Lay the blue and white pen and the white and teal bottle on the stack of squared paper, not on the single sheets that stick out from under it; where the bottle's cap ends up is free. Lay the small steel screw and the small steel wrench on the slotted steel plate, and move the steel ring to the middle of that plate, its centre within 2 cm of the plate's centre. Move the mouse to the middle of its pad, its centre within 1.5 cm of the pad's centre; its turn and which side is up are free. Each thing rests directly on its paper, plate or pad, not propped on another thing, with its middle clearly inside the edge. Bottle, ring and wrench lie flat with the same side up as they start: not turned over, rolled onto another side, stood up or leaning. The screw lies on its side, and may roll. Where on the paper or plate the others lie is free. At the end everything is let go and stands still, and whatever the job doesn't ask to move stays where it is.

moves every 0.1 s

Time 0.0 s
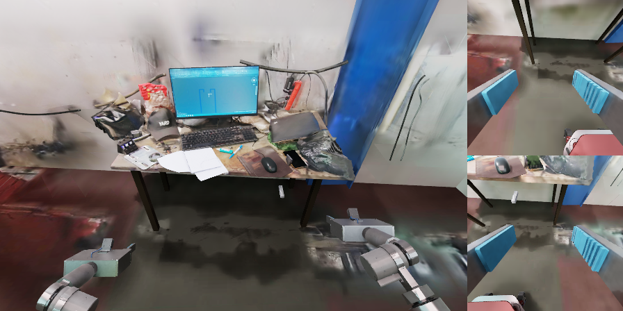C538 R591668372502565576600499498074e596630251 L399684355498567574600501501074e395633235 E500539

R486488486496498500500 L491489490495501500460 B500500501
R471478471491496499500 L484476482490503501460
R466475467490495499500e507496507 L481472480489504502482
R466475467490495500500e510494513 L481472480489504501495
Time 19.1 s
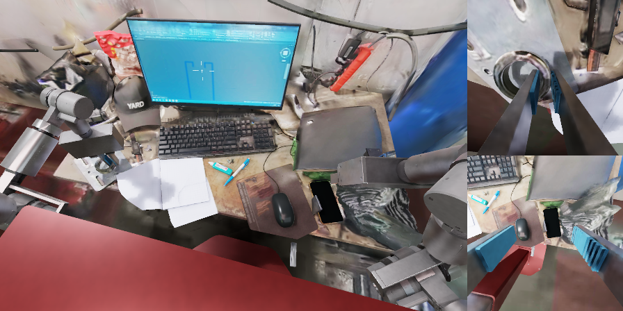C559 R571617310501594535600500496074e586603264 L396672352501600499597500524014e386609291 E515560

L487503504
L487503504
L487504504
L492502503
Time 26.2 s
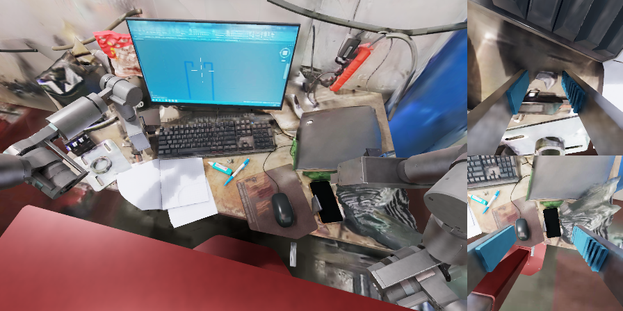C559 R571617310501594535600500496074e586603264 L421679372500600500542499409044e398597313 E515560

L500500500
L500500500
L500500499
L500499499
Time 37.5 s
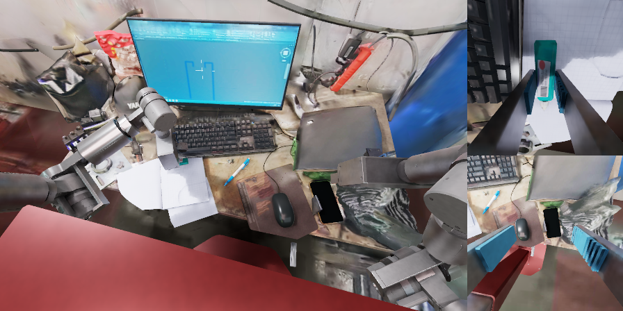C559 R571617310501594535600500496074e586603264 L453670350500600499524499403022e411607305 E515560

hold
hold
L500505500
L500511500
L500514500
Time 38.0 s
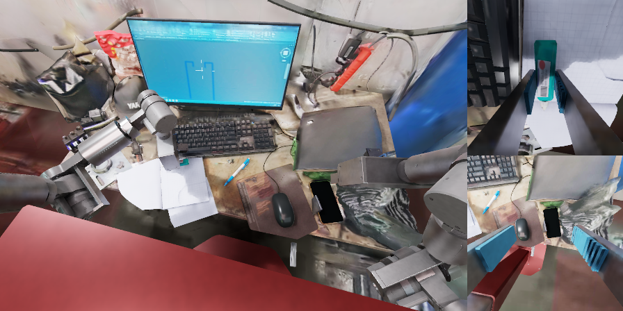C559 R571617310501594535600500496074e586603264 L453672350500600499524499403022e411608304 E515560

L500514500
L500510499
L500505500
L500504500
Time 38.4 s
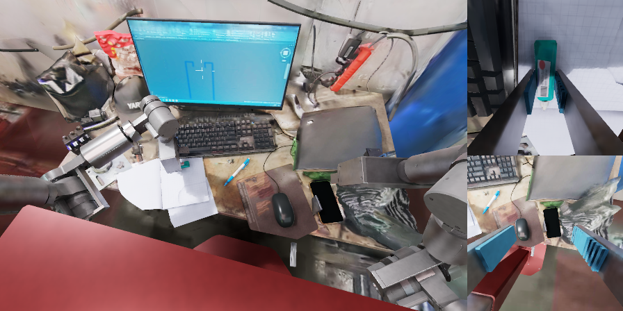C559 R571617310501594535600500496074e586603264 L453676350500600499524499403022e411608303 E515560

L500502500500500500514
L500500500500500500511
hold
hold
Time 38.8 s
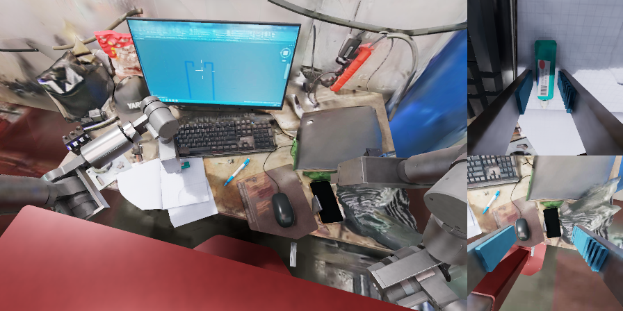C559 R571617310501594535600500496074e586603264 L453677350500600499524499403033e411608303 E515560

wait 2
L500487500
L500473500
L515463500501492499491
L531458499502483498491
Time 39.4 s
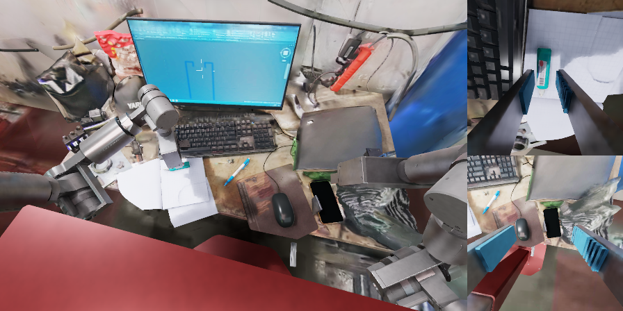C559 R571617310501594535600500496074e586603264 L457665349501600500533500405027e414607305 E515560

L522475499501490498500
L506494500
hold
hold
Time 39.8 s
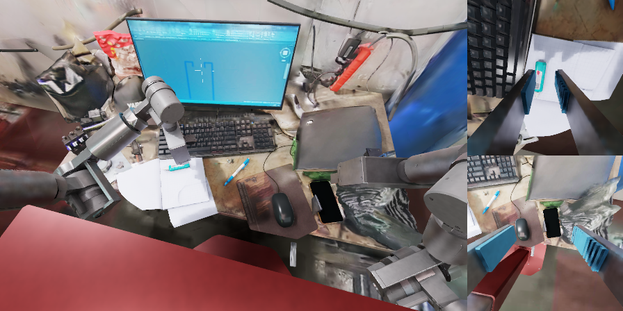C559 R571617310501594535600500496074e586603264 L461661350502600501537500407025e419606306 E515560

L505501500500498500500e504499500
L520506501500493499500e514498501
L540511500500488498500e526495502
L554513499500484498500e536491502
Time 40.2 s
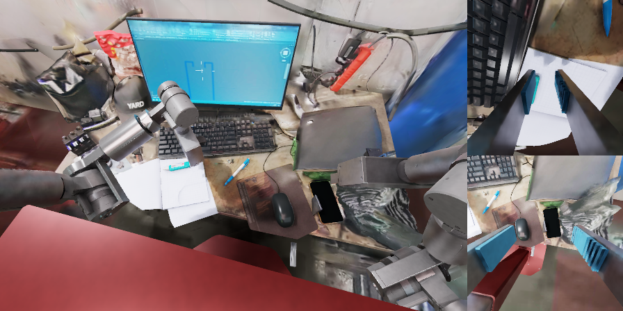C559 R571617310501594535600500496074e586603264 L472665349503600500550499414025e426605306 E515560

L562513498501482498500e542488501
L565510497502482497500e544485500
L562507496503483497500e542483498
L554504495503485498500e537482497
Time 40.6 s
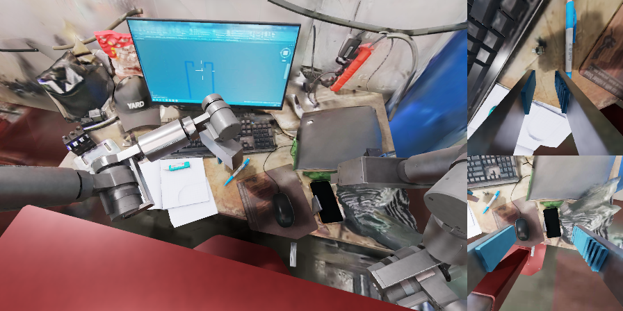C559 R571617310501594535600500496074e586603264 L498669348506600505572499431025e442599306 E515560

L542501495503489498500e529484497
L525500498502494499500e517490498
L509500499e507495499
hold
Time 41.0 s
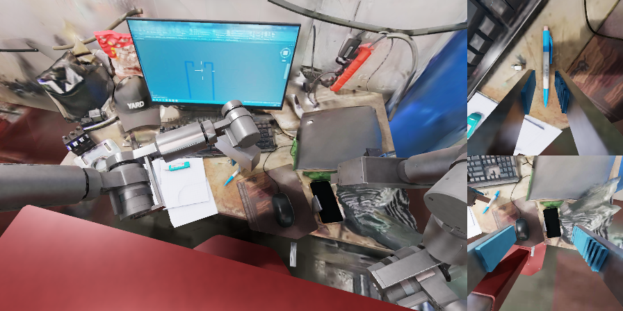C559 R571617310501594535600500496074e586603264 L507670347506600507577500436025e450596306 E515560

hold
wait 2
L500506499
L500511499
L500511499
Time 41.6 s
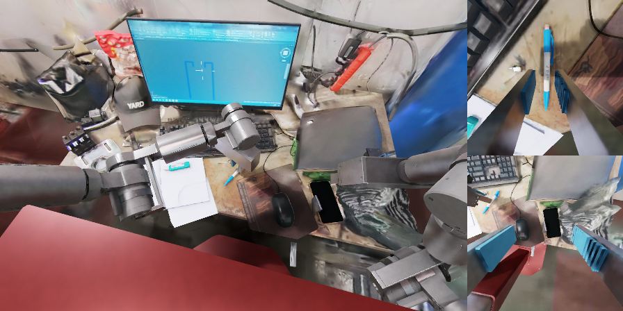C559 R571617310501594535600500496074e586603264 L507672348506600508577500437025e449596306 E515560

L500511499e495497507
L500513499e494496508
L498514501
L500509500
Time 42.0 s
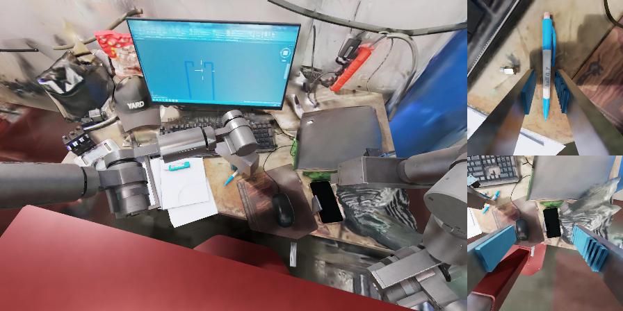C559 R571617310501594535600500496074e586603264 L507678347506600508577500437025e448595307 E515560

L500504500
L500502500500500500475
L500501500500500500475
L500500500500500500492
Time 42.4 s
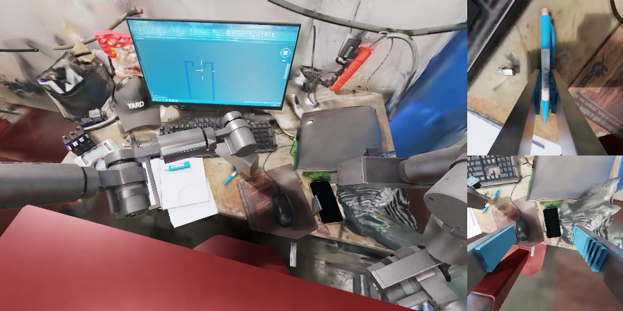C559 R571617310501594535600500496074e586603264 L507678347506600507577500437009e449595307 E515560

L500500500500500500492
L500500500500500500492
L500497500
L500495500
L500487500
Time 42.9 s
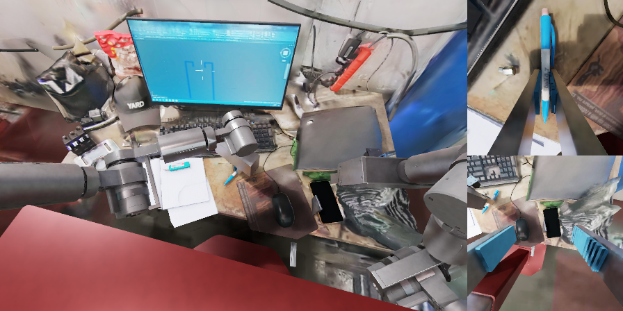C559 R571617310501594535600500496074e586603264 L507677347506600507577500436009e447595307 E515560

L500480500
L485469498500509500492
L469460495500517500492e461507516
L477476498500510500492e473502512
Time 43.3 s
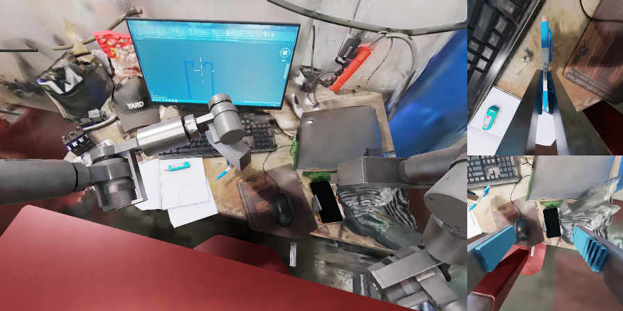C559 R571617310501594535600500496074e586603264 L500664346508599507568500427003e440597311 E515560

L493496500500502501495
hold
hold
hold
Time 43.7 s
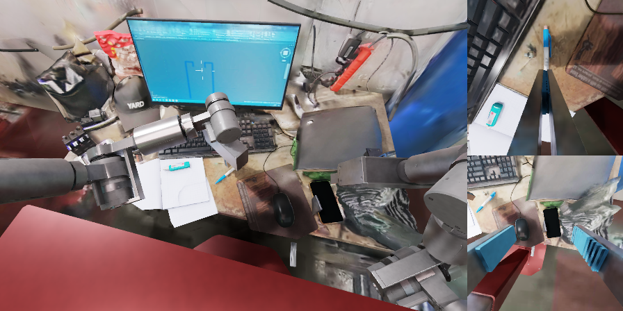C559 R571617310501594535600500496074e586603264 L499663346507600506567500426000e438597311 E515560

hold
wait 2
L501503500499500501524
L501505501499499502524
L502504501499499502510
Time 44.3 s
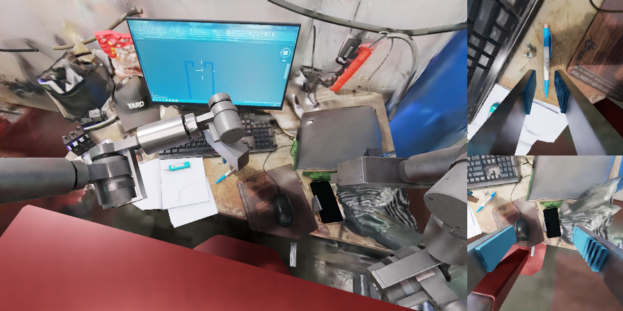C559 R571617310501594535600500496074e586603264 L499665346505600505568501427024e440596311 E515560

L502504500498500501500
L501504501498500501500
L501504501
L501502500499499501500
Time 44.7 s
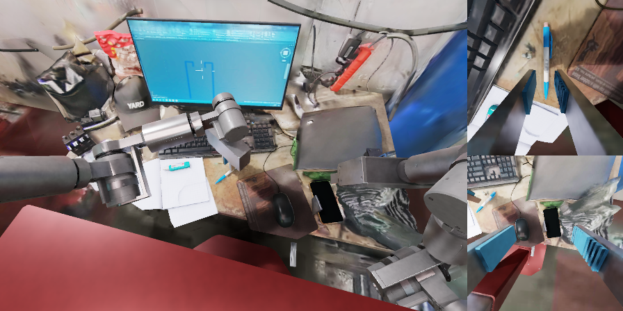C559 R571617310501594535600500496074e586603264 L500667346503600503568500427024e442594312 E515560

L501502500
L501502501499500501500
L501503500
L501503500499500501500
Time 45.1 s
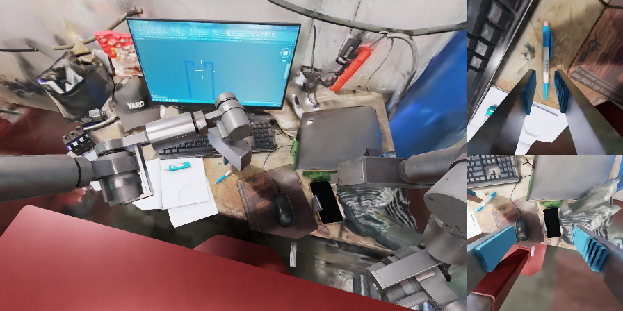C559 R571617310501594535600500496074e586603264 L500668347502600502569500427024e444593312 E515560

L501503500
L501502501499499501500
L501502501
L502502500499500501500
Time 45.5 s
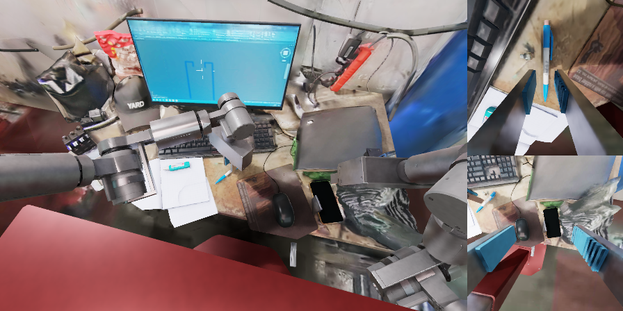C559 R571617310501594535600500496074e586603264 L500669347500600501569500428024e446591312 E515560

L501503500
L501502500499500501500
hold
hold
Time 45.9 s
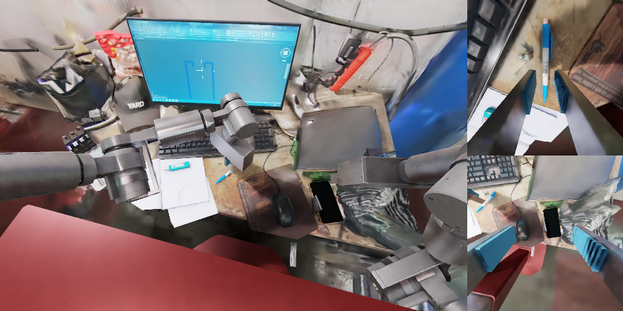C559 R571617310501594535600500496074e586603264 L501670347499600499569500428024e448590312 E515560

hold
hold
L500506500
L500512500
L500514500
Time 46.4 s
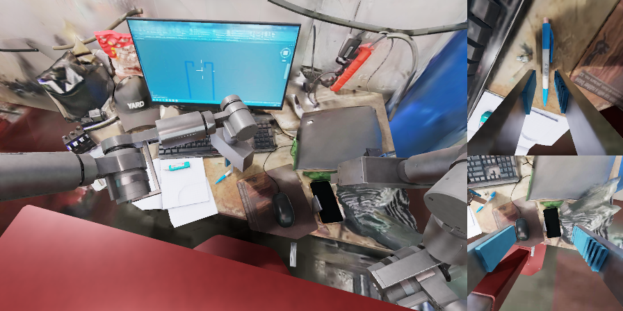C559 R571617310501594535600500496074e586603264 L501673347500600499569500428024e449590312 E515560

L500514500
L500514500500501500500
L500511499
L500507499
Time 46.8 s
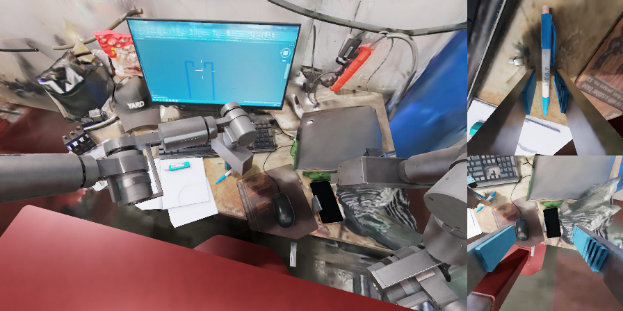C559 R571617310501594535600500496074e586603264 L501678347500600499569500427024e450590311 E515560

L500504500
L500502500500500500476
L500500500500500500476
L500500500500500500492
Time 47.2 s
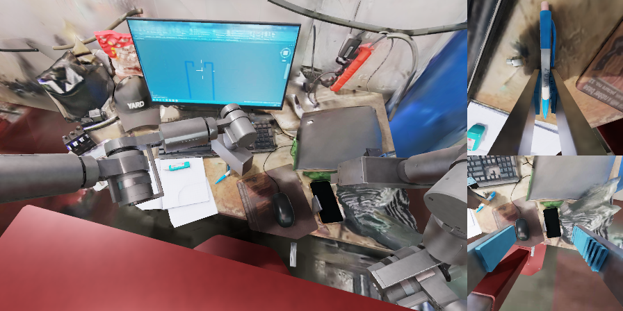C559 R571617310501594535600500496074e586603264 L501679347500600499569500427009e450590311 E515560

L500500500500500500492
L500500500500500500492
L500498500
L500496500
L500487500
L500479500
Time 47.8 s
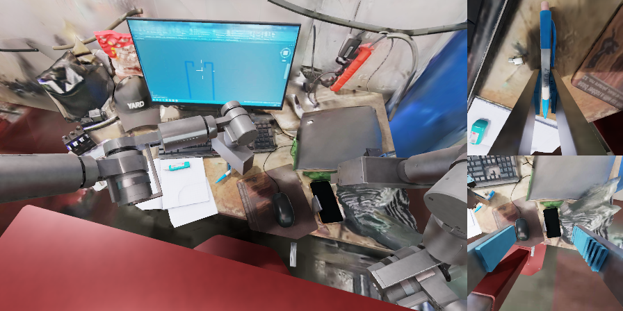C559 R571617310501594535600500496074e586603264 L501675346500600499568500427009e448590311 E515560

L484468498
L469460496500501501492
L477477498
L494495499
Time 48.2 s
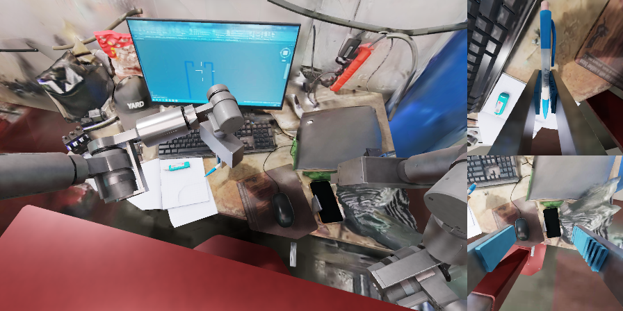C559 R571617310501594535600500496074e586603264 L493663346499600500568501426009e440593313 E515560

hold
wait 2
L496502500e494504500
L483506500500500499492e482511499
L467511498499499499492e467518497
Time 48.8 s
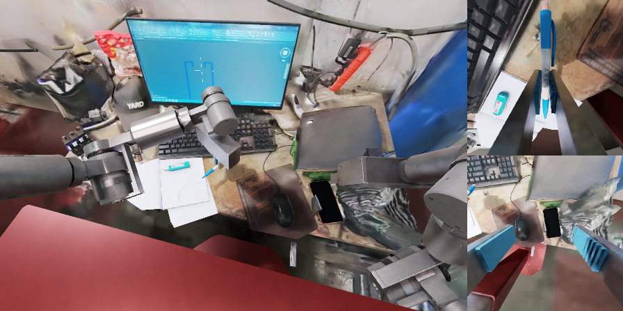C559 R571617310501594535600500496074e586603264 L489665345500600499568499426009e435596313 E515560

L453514496e456521495
L446512493e449521492
L444510491e447518489
L447506490e451513488
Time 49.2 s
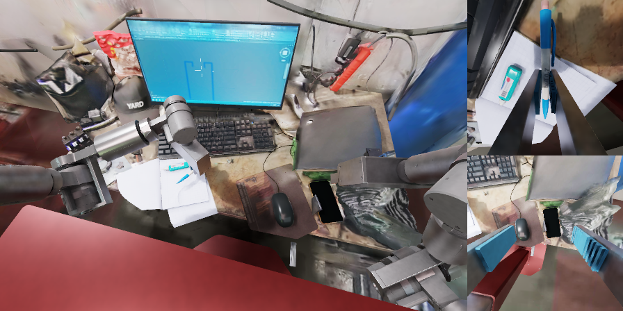C559 R571617310501594535600500496074e586603264 L468669342500600499568499427009e416604309 E515560

L457503490501501501492e460509489
L473501493e475504492
L489500497e490501497
hold
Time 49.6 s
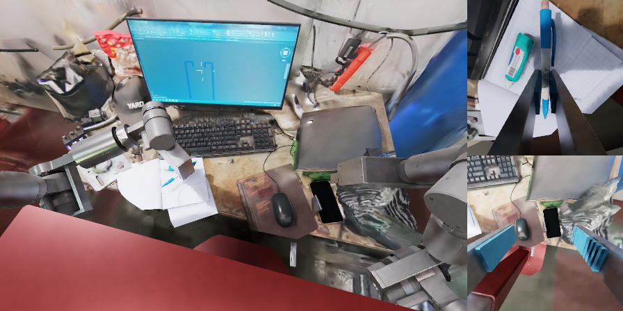C559 R571617310501594535600500496074e586603264 L458669340499600500568500426009e406606306 E515560

hold
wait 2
L501505500
L502510500
L501513500
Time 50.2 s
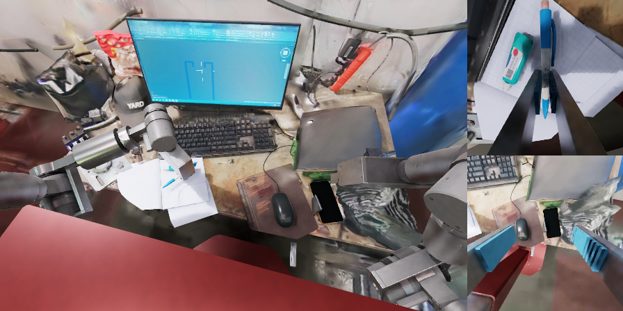C559 R571617310501594535600500496074e586603264 L458672340499600500568500426009e406606306 E515560

L501514500
L500513500
L500508500
L500504500
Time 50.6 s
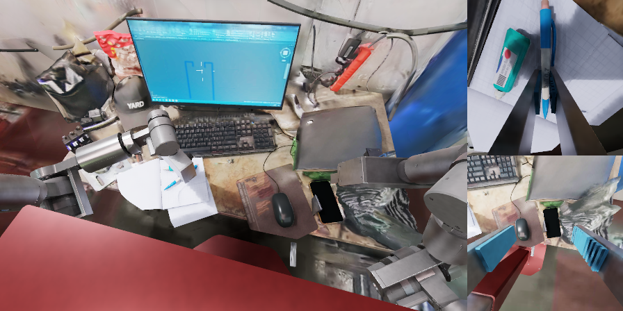C559 R571617310501594535600500496074e586603264 L458676340499600500568500426009e406607305 E515560

L500502500500500500514
L500501500500500500510
hold
hold
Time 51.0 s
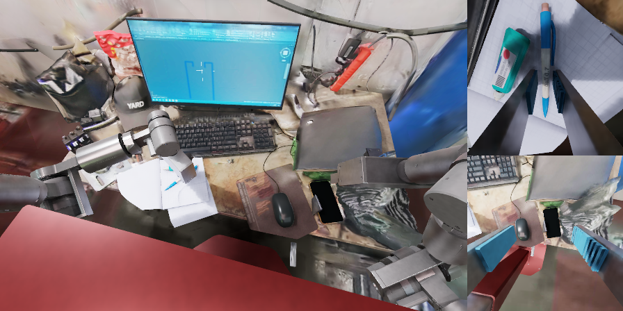C559 R571617310501594535600500496074e586603264 L458677340499600500568500426020e406607305 E515560

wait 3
L500488500
L500476500
L514465506501492499515
L529458512502484498515
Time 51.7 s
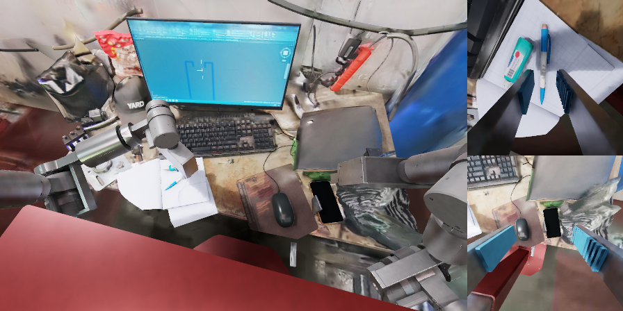C559 R571617310501594535600500496074e586603264 L462666341500600500574500432032e409606307 E515560

L521474508502490498505
L506493503
hold
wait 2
L502501501e502499501
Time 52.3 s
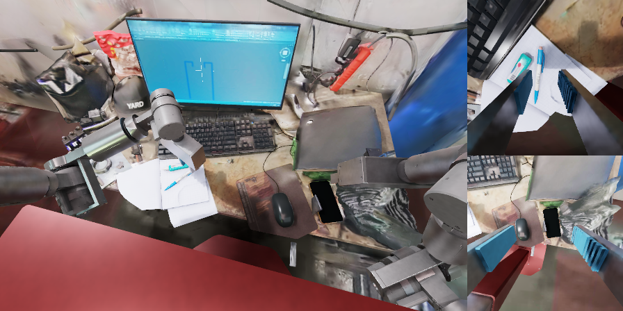C559 R571617310501594535600500496074e586603264 L466662343501600502577500437034e414604309 E515560

L509503505500496500500e509498502
L519506510501492499500e517496503
L528507514501490498500e524494504
L534508516501488498500e530491505
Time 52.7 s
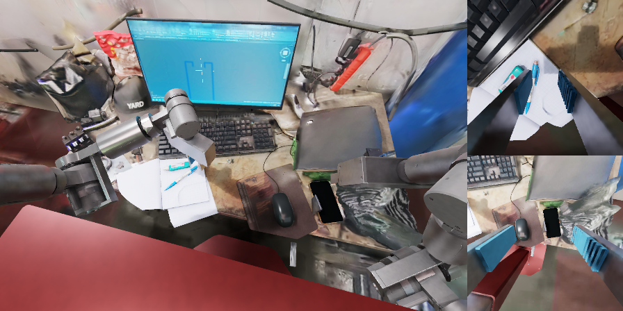C559 R571617310501594535600500496074e586603264 L474665347502600503585500447034e422602310 E515560

L537508516501487498500e533488505
L538507516502487499500e535486504
L537506515502488499500e535485503
L535504512503489499500e533484501
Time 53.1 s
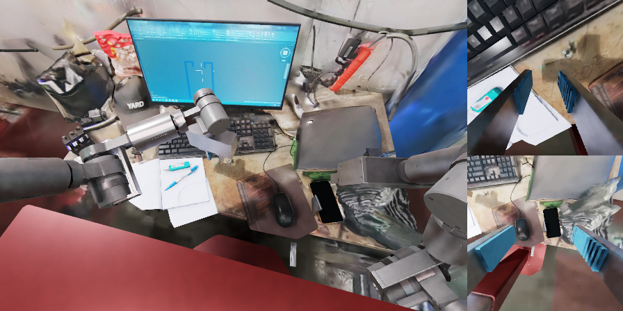C559 R571617310501594535600500496074e586603264 L489669354503600506594500465034e436597312 E515560

L530503510503490499500e529485500
L525502508502492499500e525486500
L518500505502494500500e519488499
L511499503501497500500e511493499
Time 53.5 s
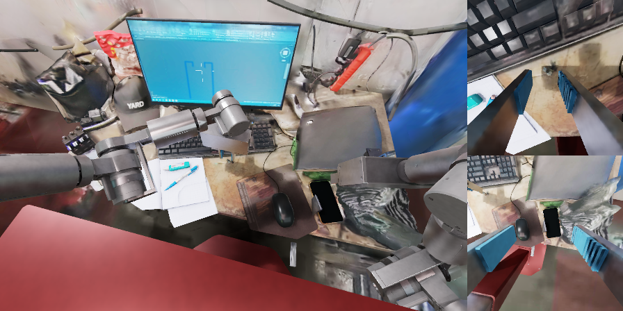C559 R571617310501594535600500496074e586603264 L498670357502600509597500475034e445592312 E515560

L505499501e504497500
hold
hold
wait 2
L500504499500507500500
